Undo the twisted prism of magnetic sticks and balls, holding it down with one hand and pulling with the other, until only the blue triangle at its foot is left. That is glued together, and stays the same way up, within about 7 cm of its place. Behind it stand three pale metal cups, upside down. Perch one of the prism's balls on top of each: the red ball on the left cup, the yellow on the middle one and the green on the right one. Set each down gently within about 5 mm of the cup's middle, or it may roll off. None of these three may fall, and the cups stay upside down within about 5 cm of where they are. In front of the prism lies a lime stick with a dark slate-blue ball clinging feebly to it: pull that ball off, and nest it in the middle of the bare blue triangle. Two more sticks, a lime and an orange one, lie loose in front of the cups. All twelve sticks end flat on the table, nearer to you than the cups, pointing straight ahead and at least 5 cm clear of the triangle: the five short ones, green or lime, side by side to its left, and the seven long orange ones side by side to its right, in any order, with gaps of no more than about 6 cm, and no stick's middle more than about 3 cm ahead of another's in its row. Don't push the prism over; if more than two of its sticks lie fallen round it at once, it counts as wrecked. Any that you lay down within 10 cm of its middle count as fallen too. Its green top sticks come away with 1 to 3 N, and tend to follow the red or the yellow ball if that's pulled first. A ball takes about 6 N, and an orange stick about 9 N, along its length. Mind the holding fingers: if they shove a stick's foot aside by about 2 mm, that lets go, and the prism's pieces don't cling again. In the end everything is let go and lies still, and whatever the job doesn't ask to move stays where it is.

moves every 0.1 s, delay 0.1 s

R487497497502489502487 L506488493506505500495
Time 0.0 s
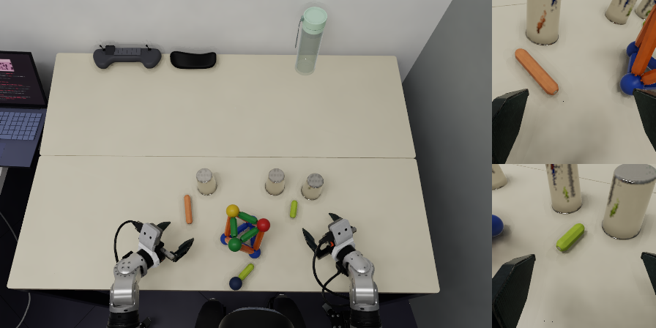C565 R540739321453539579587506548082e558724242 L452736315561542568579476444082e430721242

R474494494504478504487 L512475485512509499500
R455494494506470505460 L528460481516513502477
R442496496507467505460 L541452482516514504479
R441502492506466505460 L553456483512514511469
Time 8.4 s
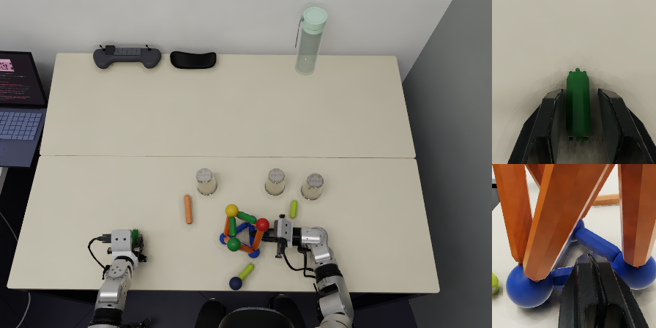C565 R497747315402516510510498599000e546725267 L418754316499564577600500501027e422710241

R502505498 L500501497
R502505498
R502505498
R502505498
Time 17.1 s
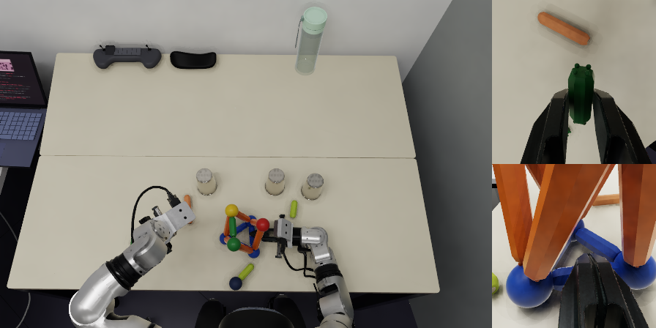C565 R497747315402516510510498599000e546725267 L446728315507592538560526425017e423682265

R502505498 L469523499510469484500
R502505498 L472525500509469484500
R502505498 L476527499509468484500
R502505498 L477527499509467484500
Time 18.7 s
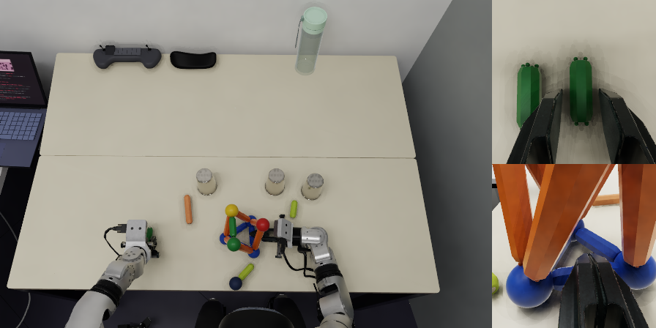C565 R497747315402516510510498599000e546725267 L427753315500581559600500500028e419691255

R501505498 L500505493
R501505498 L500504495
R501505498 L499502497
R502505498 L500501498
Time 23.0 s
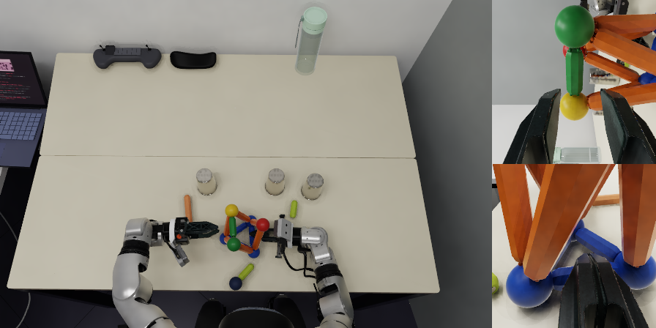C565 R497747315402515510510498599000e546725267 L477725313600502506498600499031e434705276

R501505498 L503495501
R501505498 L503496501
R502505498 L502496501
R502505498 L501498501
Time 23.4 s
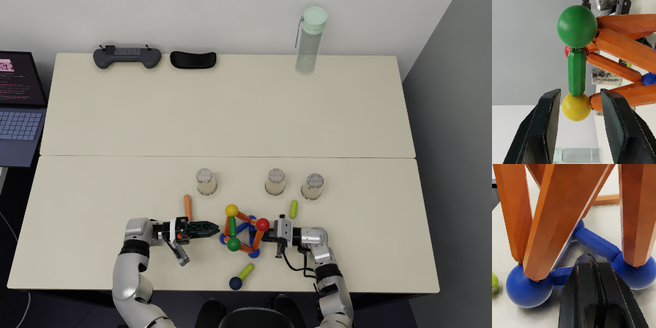C565 R497747315402515510510498599000e546725267 L477724313600501506499600500031e434705276

R502505498
R501505498
R501505498
R501505498
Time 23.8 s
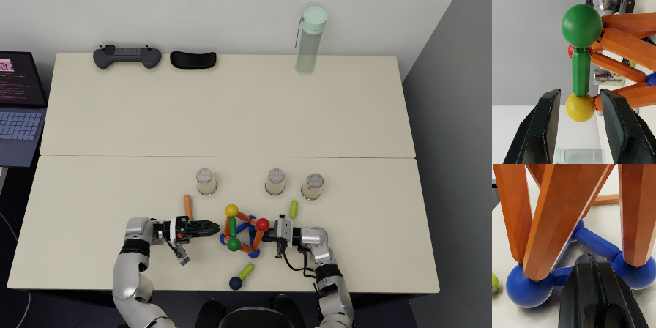C565 R497747315402515510510498599000e546725267 L478723313600500506500600500031e434705276

R502505498 L513501501
R502504498 L526501503
R502505498 L530497503
R501505498 L525496503
R501505498 L514496501
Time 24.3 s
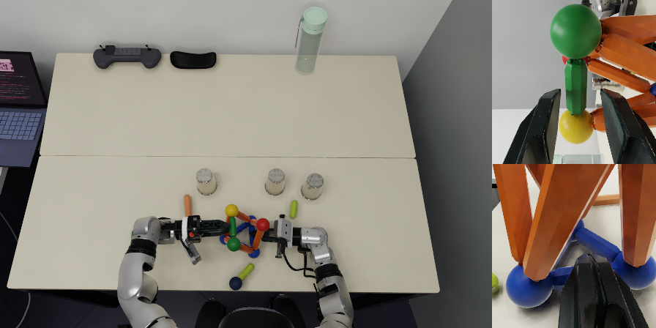C565 R497747315402515510510498599000e546725267 L484725314600502505498600500031e436707277

R502505498 L508497500
R502505498 L502498500
R501505498 L501498500
R501505498 L501498500
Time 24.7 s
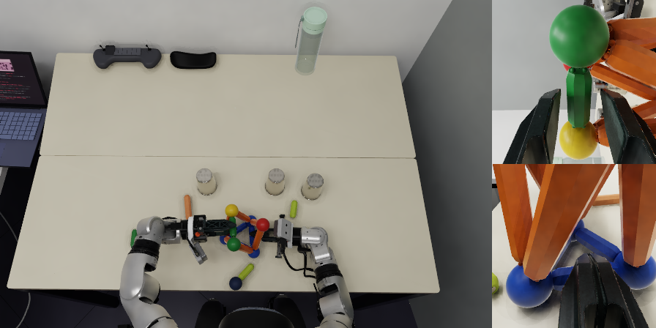C565 R497747315402515510510498599000e546725267 L488724314600501505499600500031e437708277

R502505498
R502505498
R501505498 L500499500500500499469
R501505498 L500500499500500500469
R502505498 L500500499500500500483
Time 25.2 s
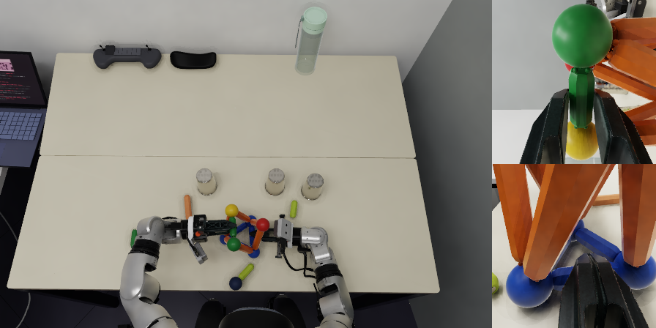C565 R497747315402515510510498599000e546725267 L488724314600501506499600500018e437708277

R502505498 L500500499500500500485
R502505498 L500500500500500500485
R501505498 L500500500500500500485
R501505498 L500496500
R502505498 L500493500
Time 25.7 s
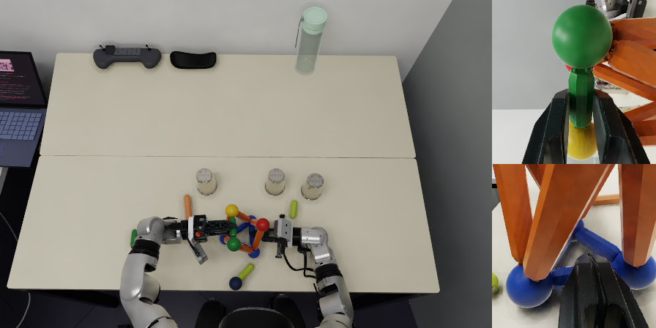C565 R497747315402515510510498599000e546725267 L488724314600501506499600500016e436708276

R502505498 L500482500
R501505498 L500473500
R501505498 L500479500
R502505498 L501487500e496492500
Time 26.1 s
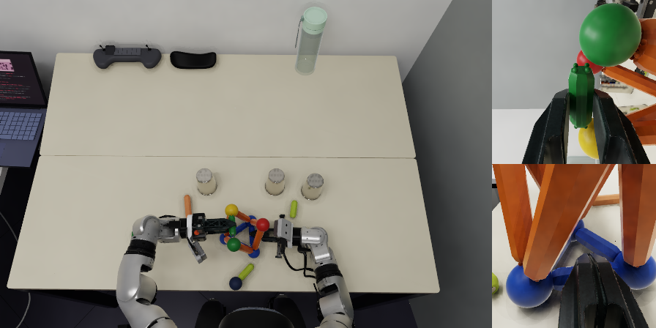C565 R497747315402515510510498599000e546725267 L488719314600501506499600500016e435707276

R502505498 L501495500e497494501
R501505498
R501505498
R502505498
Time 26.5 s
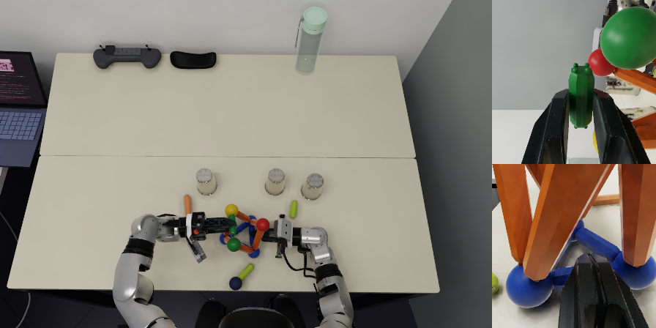C565 R497747315402515510510498599000e546725267 L488717314600500505500600500016e434705276

R502505498
R502505498
R501505498
R501505498
R502505498 L493499501491491496508
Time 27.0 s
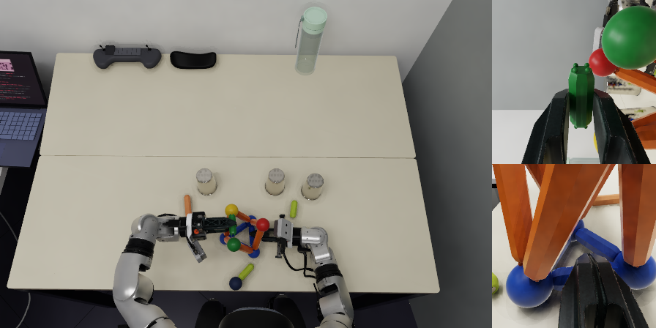C565 R497747315402515510510498599000e546725267 L488717314600500505500600500016e434705276

R502505498 L486498501483482493500
R502505498 L479497501477476489500
R501505498 L479494502477475488500
R501505498 L479500502476476488500
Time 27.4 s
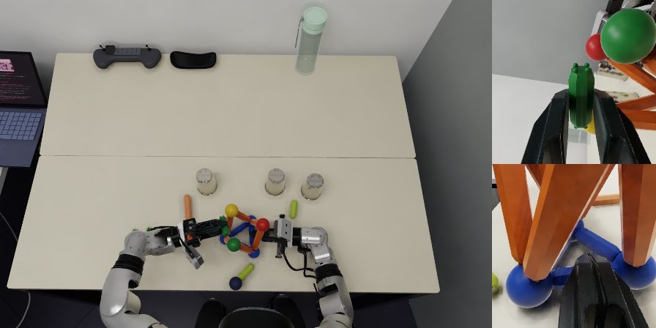C565 R497747315402515510510498599000e546725267 L482718314596499527507598481017e427706267

R502505498 L478505501476476488500
R502504498 L477509502476475488500
R501504498 L475511501476475489500
R501505498 L474513501476475489500
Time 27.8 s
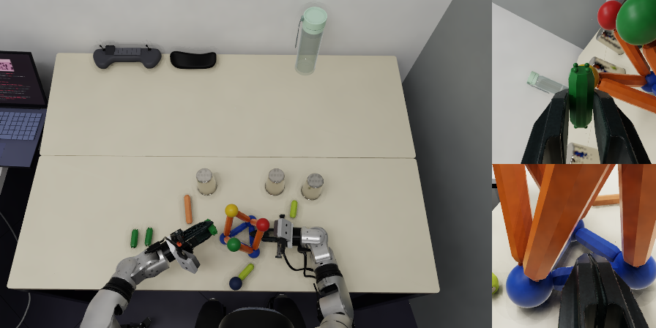C565 R497747315402515510510498599000e546725267 L474721314584500555527587458017e421701256

R501505498 L473514500475475490500
R502504498 L473517500475475490500
R502505498 L473518499475475490500
R502505498 L473520499475475489500
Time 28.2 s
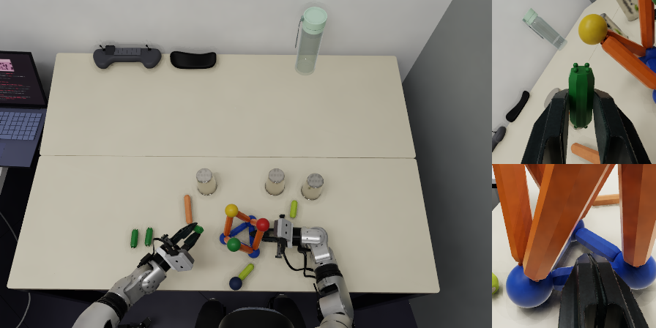C565 R497747315402515510510498599000e546725267 L464725315564512576550568447017e419694250

R501505498 L472521498474475490500
R501505498 L472523497474475490500
R502505498 L472524496474474490500
R502505498 L472525495474474490500
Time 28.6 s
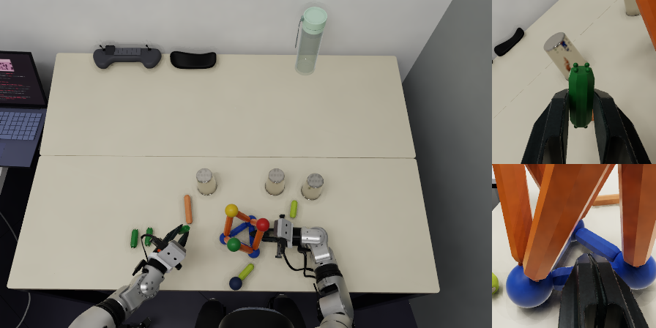C565 R497747315402515510510498599000e546725267 L456730316544528585570548448017e418689249

R501505498 L472525495473475490500
R501505498 L473524496474475490500
R502505498 L474524496474475490500
R502505498 L476524495474475491500
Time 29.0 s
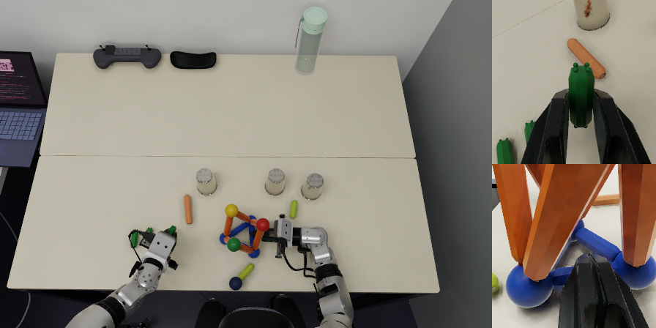C565 R497747315402515510510498599000e546725267 L445738315520553582591522464017e418686250

R502505498 L476524495474474491500
R501505498 L479525494474474491500
R501505498 L482525494473474491500
R502505498 L487523494482483495500e502523507
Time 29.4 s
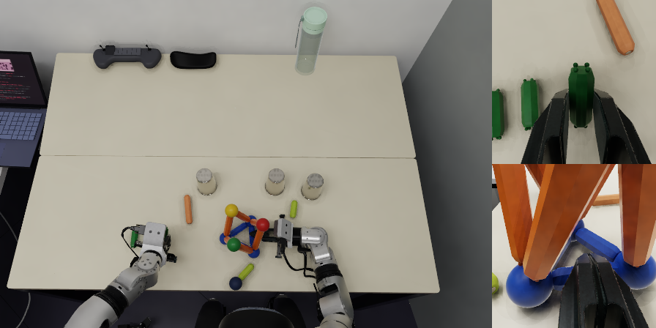C565 R497747315402515510510498599000e546725267 L440745315505575566599504488017e419689252

R502505498 L491521495490492498500e501521502
R501505498 L492516498498497501500
R501505498 L492511504502499503500
R501505498 L494510502
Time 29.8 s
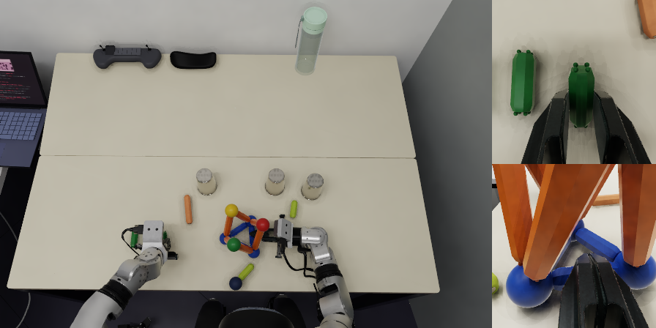C565 R497747315402515510510498599000e546725267 L438752313502583556600498499017e419695254

R501505498 L495509499
R502504498 L495508496498500502514
R502504498 L495508495498500502511
R501504498 L495505497499500501506
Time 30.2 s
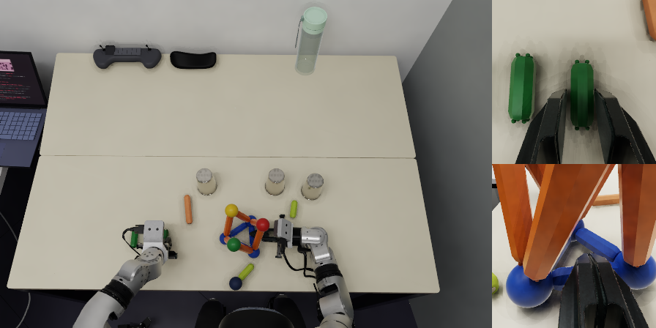C565 R497747315402515510510498599000e546725267 L438754314501582558600499500024e420697254

R501505498 L496503499
R501505498 L496502499
R502505498 L497502498
R502505498 L498502498
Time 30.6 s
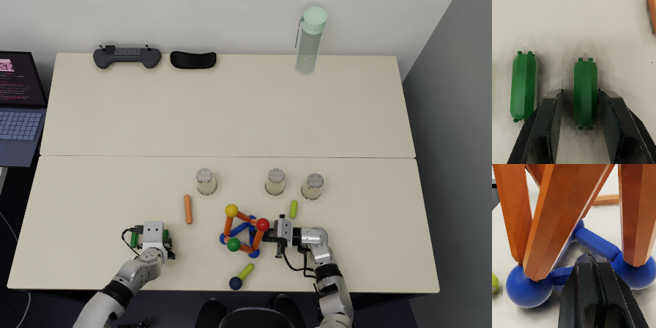C565 R497747315402515510510498599000e546725267 L437754314501582558600500499028e420697254

R501505498 L498502498
R501505498 L499502498
R501505498 L499501498
R502505498 L499501498
R501504498 L499501498
R501505498 L499501498
R501505498
R502504498 L500494498
R502504498 L500486498
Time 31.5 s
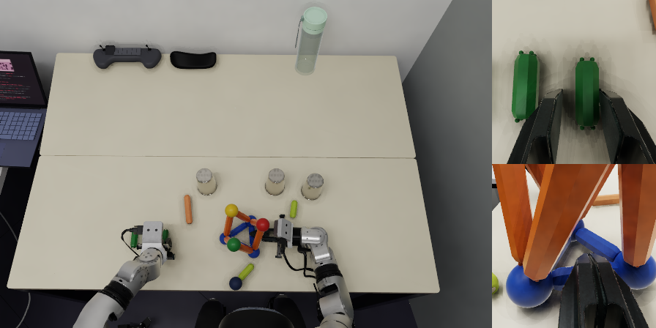C565 R497747315402515510510498599000e546725267 L437754314501581558600500499028e420697254

R501505498 L501478497
R501505498 L505470502
R501505498 L512461501502508497500
R501505498 L519456500501515495500
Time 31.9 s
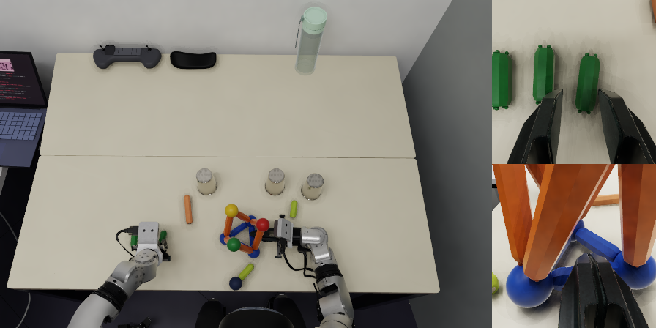C565 R497747315402515510510498599000e546725267 L435750311498583555600502500028e419692253

R502505498 L535449503501525492506
R502504498 L549446505500530490506
R501504498 L558449506499533489512
R501505498 L560455504497533491509
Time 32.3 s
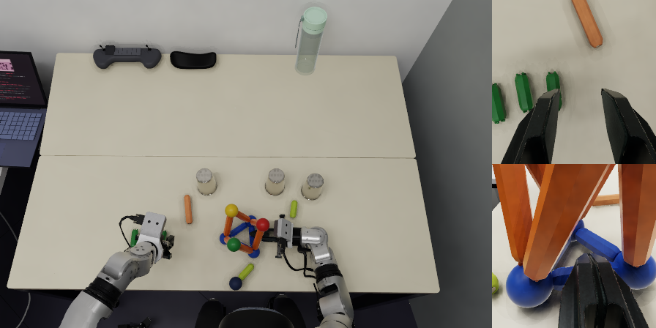C565 R497747315402515510510498599000e546725267 L444734312516583553597496476032e419682252

R501504498 L561464504496533492510e512520545
R502504498 L559468505496532493506
R502505498 L559477505495532494500
R502504498 L560480507496531494500
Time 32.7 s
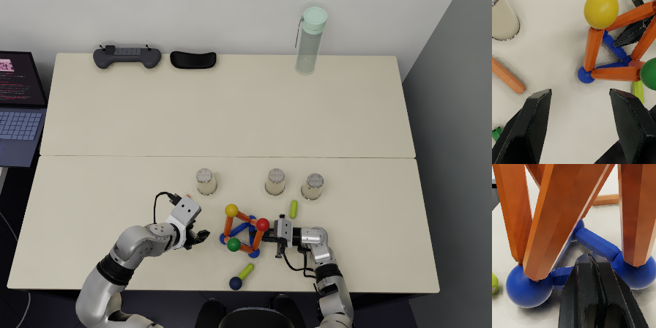C565 R497747315402515510510498599000e546725267 L470718313549580534573483434045e425688269

R501505498 L559489508497530494500
R501505498 L558495510499529494500e533489532
R501505498 L546504509501524495500e526493521
R501505498 L535509507502519496500
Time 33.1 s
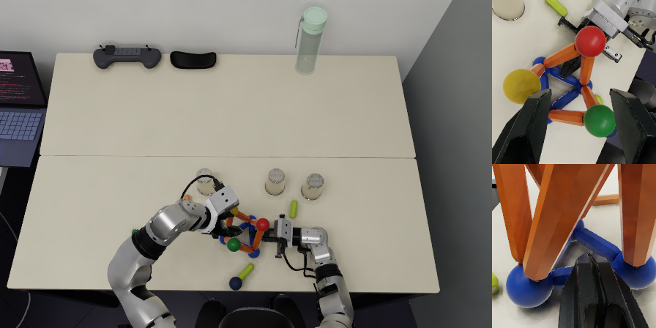C565 R497747315402515510510498599000e546725267 L491715314564577508543473414046e437688282

R502505498 L519507504502510497500
R502505498 L511498504503505498500
R502505498 L506493503503502498500
R501505498 L505493502503502499500
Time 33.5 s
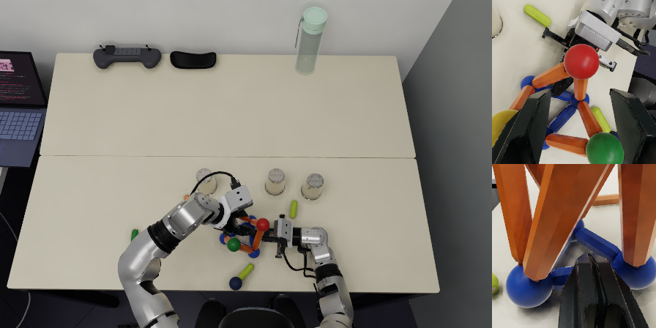C565 R497747315402515510510498599000e546725267 L497719314565576500533471410046e441688285

R501505498 L506492502503502498500
R502505498 L506492502503502498500
R502505498 L505493502503502499500
R501505498 L502495502
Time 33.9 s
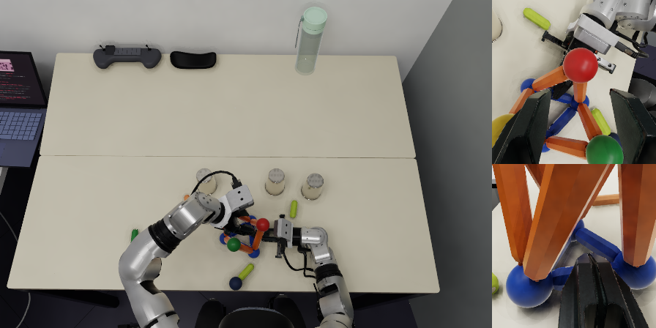C565 R497747315402515510510498599000e546725267 L497718315566575500532472410046e441688285

R501505498 L501497501
R502505498
R502505498
R501505498 L510510501
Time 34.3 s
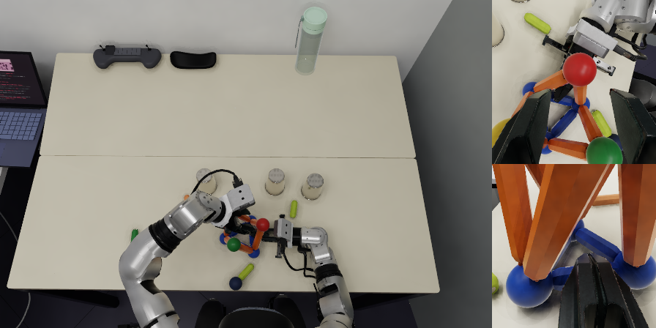C565 R497747315402515510510498599000e546725267 L498717315566575501531473409046e442688286

R501505498 L520520501
R501505498 L522524501
R502505498 L517520502
R502505498 L509512501
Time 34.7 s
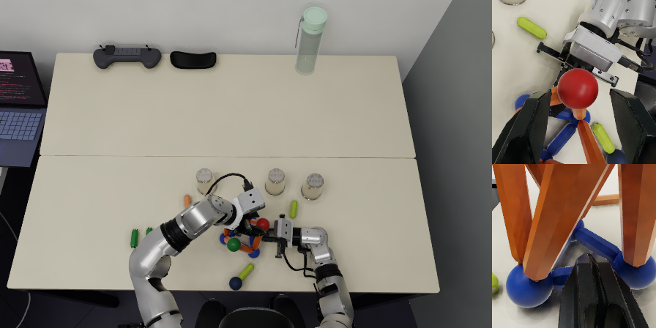C565 R497747315402515510510498599000e546725267 L504723315566575500530473408046e445691287

R502505498 L504508501
R501505498 L500504500
R501505498 L500503499
R501505498 L500502499
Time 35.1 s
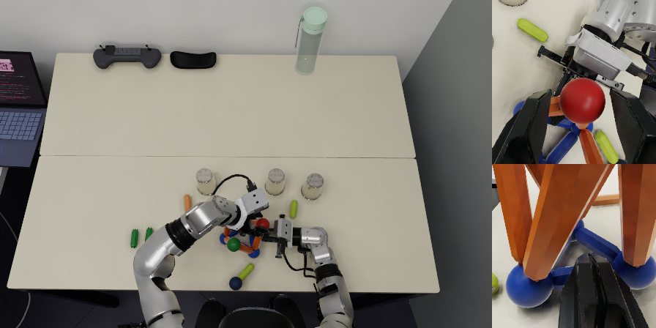C565 R497747315402515510510498599000e546725267 L506725316566575501532474409046e447693288

R501505498 L500502499
R501505498 L500502499
R502505498 L500502499499501500460
R502505498 L500501499499501500460
R501505498 L500501500500500500468
